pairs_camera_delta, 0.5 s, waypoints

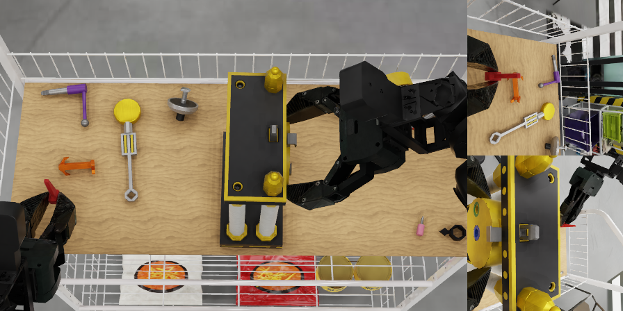R 48 2 927, -78 20 60, 4 -93 36, 82. L -246 62 1012, 5 -53 85, 100 7 -2, 11. Camera 1025, 0 -35 -94

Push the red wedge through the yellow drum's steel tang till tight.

R: position x=+0 y=+0 z=+0 grip=-41 | L: position x=+0 y=-4 z=-18 rotation rx=-3.0 ry=-3.0 rz=+5.1 grip=-6
